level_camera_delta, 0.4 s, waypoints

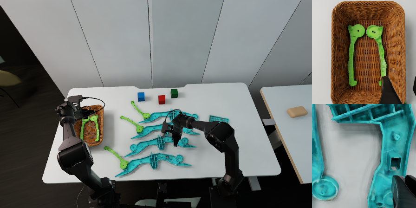R 109 1042 445, 0 100 0, 19 0 98, 9. L -422 861 500, -6 93 36, 99 0 16, 30. Camera 1095, -1 83 56, 100 2 0

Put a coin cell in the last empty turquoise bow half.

R494509499500500500491 L500500500500500500501
